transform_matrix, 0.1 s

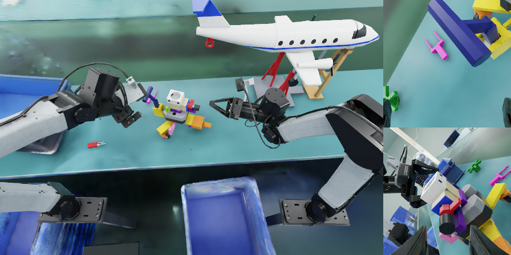R 319 -72 169, 27 96 -1, 63 -19 -76, 38. L 328 218 158, 64 -21 -74, -69 -58 -43, 98. Camera -85 -3 714, 49 1 -87, 1 -100 -1
right matrix: 0.728 0.628 0.273 0.319 -0.201 -0.185 0.962 -0.072 0.655 -0.756 -0.008 0.169; gripper: 0.038
left matrix: 0.337 -0.690 0.641 0.328 -0.788 -0.579 -0.210 0.218 0.516 -0.434 -0.739 0.158; gripper: 0.098

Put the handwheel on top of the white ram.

right matrix: 0.729 0.627 0.273 0.319 -0.201 -0.186 0.962 -0.072 0.654 -0.756 -0.009 0.169; gripper: 0.039
left matrix: 0.271 -0.796 0.542 0.360 -0.861 -0.452 -0.233 0.231 0.430 -0.404 -0.807 0.155
